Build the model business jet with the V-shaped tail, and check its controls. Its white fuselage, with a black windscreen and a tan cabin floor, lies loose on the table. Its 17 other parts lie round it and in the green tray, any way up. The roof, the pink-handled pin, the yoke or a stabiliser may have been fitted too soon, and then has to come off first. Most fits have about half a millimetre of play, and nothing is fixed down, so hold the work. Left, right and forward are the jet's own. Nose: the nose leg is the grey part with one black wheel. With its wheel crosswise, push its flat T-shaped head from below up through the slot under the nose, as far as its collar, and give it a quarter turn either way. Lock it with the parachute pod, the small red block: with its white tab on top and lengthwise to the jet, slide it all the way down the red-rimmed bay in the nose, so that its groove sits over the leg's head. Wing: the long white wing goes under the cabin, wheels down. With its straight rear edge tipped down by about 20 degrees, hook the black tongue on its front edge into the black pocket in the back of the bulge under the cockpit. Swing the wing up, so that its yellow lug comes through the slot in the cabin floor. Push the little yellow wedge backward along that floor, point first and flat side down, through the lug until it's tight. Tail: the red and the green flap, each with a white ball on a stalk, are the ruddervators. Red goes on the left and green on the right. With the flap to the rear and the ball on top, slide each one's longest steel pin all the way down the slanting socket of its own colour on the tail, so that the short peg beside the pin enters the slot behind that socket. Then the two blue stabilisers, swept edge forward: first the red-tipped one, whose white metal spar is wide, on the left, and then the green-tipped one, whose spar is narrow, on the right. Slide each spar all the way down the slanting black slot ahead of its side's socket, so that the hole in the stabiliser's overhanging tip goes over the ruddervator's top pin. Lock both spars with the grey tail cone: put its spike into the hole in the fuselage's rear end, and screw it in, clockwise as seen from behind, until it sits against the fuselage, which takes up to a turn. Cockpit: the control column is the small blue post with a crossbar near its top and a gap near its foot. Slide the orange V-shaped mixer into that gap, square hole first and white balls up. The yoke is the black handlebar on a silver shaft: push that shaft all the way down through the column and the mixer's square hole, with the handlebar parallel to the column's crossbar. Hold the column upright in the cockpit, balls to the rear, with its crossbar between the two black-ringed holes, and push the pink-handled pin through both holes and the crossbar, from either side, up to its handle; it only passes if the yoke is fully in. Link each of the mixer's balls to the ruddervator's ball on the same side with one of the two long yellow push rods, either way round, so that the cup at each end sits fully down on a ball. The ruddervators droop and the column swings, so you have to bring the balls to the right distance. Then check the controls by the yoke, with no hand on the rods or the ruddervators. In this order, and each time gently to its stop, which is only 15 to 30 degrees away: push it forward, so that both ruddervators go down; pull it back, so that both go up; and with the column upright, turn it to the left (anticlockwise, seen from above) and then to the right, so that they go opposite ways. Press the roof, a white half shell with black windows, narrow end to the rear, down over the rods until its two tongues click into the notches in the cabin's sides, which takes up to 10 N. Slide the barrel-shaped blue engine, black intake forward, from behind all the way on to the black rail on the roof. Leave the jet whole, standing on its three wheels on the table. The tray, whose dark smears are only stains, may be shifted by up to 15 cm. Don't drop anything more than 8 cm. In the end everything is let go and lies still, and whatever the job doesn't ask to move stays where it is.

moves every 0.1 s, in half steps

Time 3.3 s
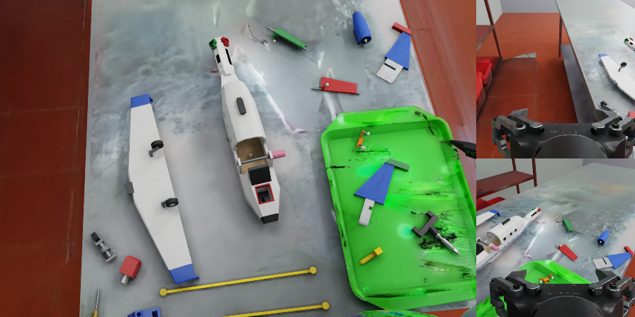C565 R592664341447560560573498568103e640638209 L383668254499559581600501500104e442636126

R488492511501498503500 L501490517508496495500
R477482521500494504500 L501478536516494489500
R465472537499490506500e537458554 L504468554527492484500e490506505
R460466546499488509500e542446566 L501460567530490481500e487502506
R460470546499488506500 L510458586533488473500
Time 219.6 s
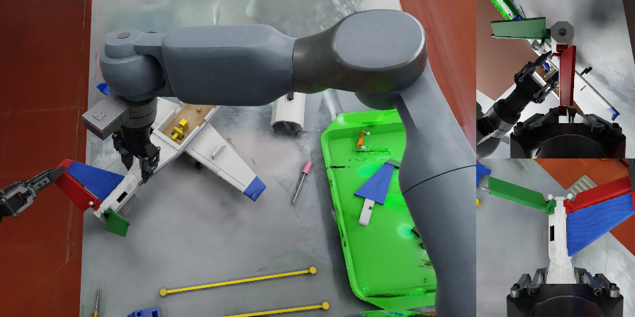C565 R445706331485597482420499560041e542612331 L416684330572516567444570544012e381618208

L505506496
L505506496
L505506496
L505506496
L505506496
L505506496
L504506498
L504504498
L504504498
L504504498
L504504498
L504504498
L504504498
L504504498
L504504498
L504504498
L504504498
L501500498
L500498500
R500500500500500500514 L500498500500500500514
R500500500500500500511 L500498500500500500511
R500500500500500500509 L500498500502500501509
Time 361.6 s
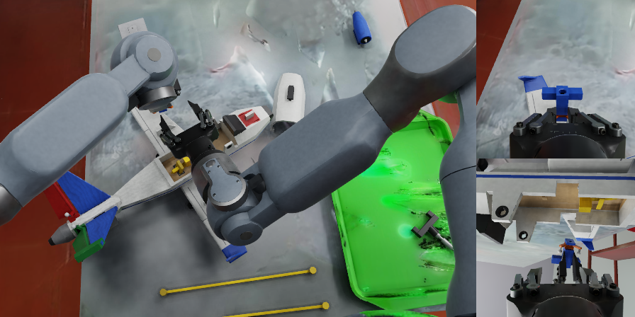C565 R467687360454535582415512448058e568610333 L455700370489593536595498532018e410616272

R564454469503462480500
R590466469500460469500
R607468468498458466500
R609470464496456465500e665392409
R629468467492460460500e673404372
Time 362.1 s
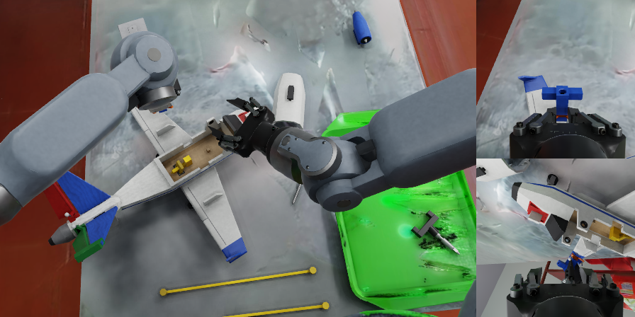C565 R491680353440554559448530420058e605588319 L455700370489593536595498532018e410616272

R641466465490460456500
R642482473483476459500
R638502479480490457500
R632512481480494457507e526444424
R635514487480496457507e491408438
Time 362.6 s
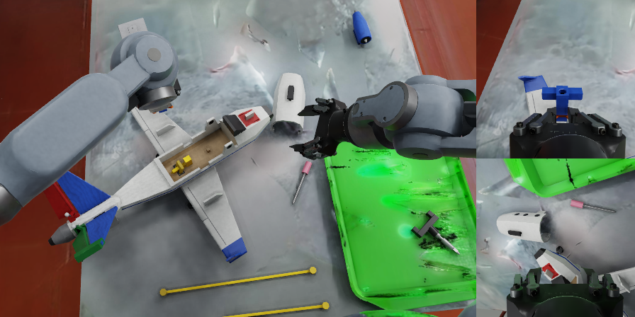C565 R527681344459584535477528407061e629577292 L455700370489593536595498532018e410616272

R634520484478506456508
R624528478474516458500
R614538465469524462505e414402503
R609542464469530462500e391398517
R613544462468530461505
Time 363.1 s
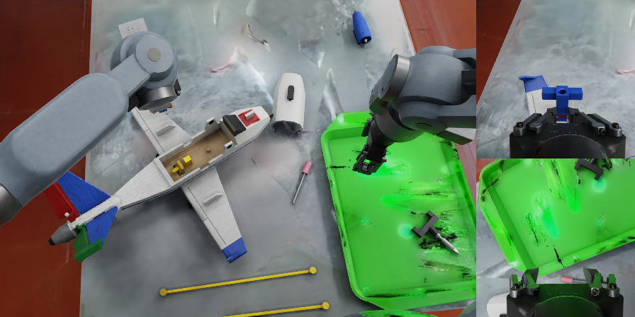C565 R557689336497599514468512406069e612555290 L455700370489593536595498532018e410616272

R611546458467532463500
R601544462467532466505e374460551
R598544464469530467500e362476560
R575546471476528474500
R550548472481526477500
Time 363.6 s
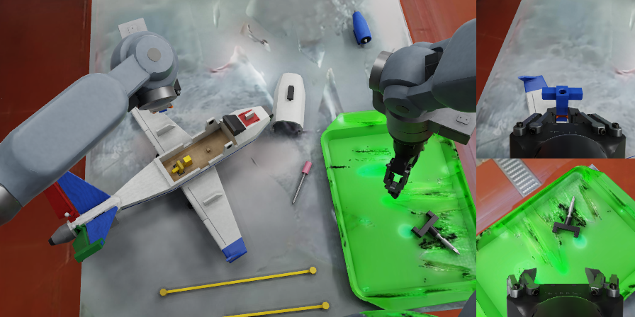C565 R579701325523596484444499417074e587552304 L455700370489593536595498532018e410616272

R538546472482526480500e401530561
R540546473482526480500e396538558
R538538481486522482500
R528532485490516486500
R517520492494510491500e434524523
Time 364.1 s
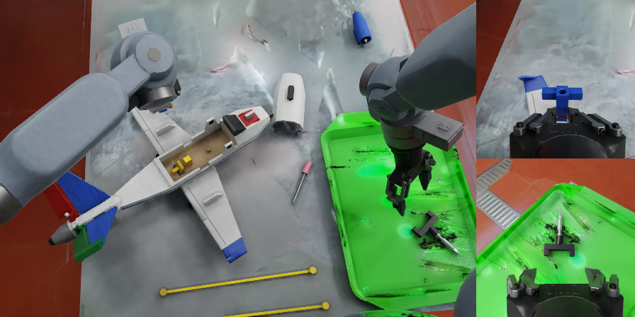C565 R586711319531589466429498430074e570560316 L455700370489593536595498532018e410616272

R513512494494506494500e423516514
R508504503
R505502503
hold
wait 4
R512512484502502501500
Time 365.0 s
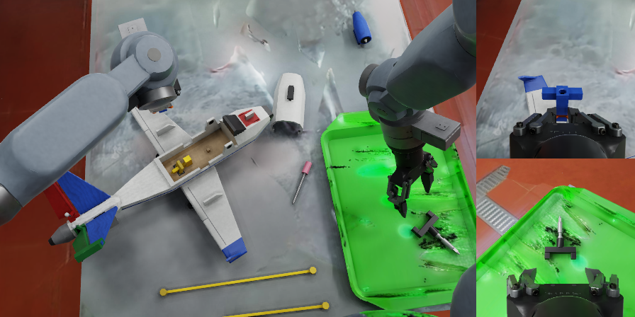C565 R588712319532588465428499431074e561563318 L455700370489593536595498532018e410616272

R525524471
R535532456e481518512
R530536460e473524516
R522528472
R514522481
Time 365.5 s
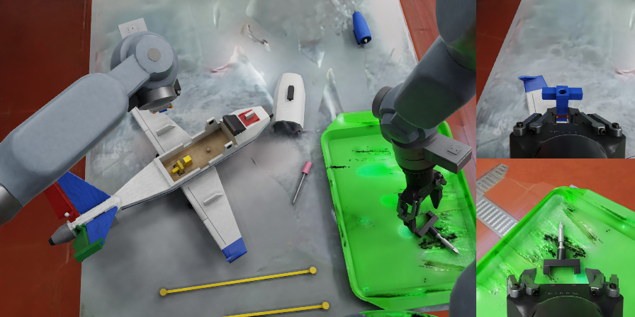C565 R594720312532588465427499431074e559567321 L455700370489593536595498532018e410616272

R506512490
R503504492
R499500497502500501460
R500500496502500501460
R500498496500500500460
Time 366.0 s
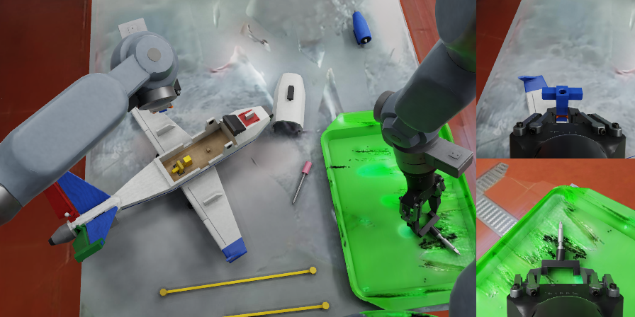C565 R594721311532588466428499431060e559568321 L455700370489593536595498532018e409616272

R499498497500502500460
R499498497500502500460
R501498498500500500460
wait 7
L507490497503504499490
L515480495504508500490
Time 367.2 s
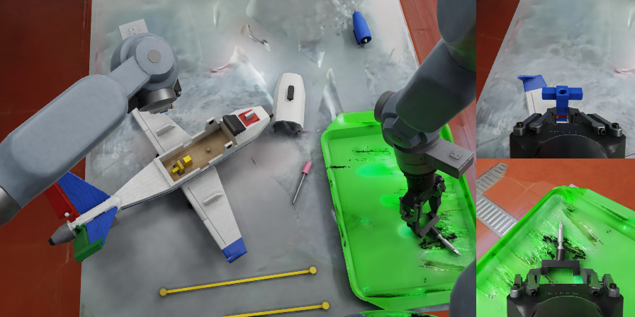C565 R594720311531588466427499431060e559568321 L456699370490592537595498531018e409616271

L520468494506510501490
L526462492507512500490
L526462492507512500490
Re486502500 L524464491507512500490
Re486504500 L527464491507512500490
